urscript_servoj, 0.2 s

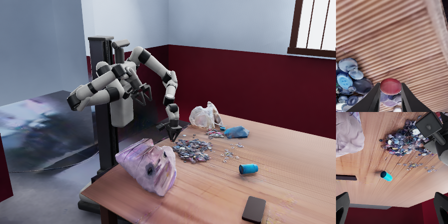R joints 47 79 110 -141 21 -68 -91, 279 -248 310, 56 0 -83, -2 100 -2, 89. L joints -52 10 -77 -92 -27 33 -74, 381 -111 37, -5 -6 -100, -76 66 0, 22. Camera 909 -1657 811, -32 88 -34, 94 34 0
servoj([0.8269, 1.3805, 1.9208, -2.4538, 0.3751, -1.1829, -1.5886]) # right
rq_move(2) # right
servoj([-0.8995, 0.1680, -1.3438, -1.6108, -0.4636, 0.5815, -1.2902]) # left
rq_move(193) # left

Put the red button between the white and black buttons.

servoj([-0.9289, 0.2794, -1.3355, -1.6798, -0.4544, 0.5705, -1.2742]) # left
rq_move(214) # left
